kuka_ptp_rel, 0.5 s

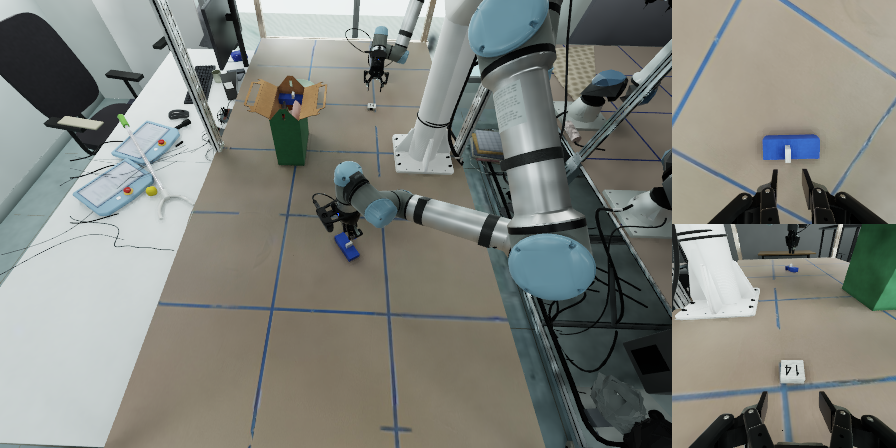R joints 17 -111 88 27 101 5, 208 -441 67, 9 76 -64, 99 -11 0, 66. L joints -52 -75 -115 -113 -128 -79, 352 558 126, -4 -3 -100, 50 -87 1, 33. Camera 388 1115 996, 1 -56 -83, -100 -3 1

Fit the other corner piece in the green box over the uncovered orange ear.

R: GRIP(65.3)
L: PTP_REL {A1 2.88, A2 -0.96, A3 3.79, A4 -4.30, A5 1.26, A6 -3.26}
L: GRIP(33.4)
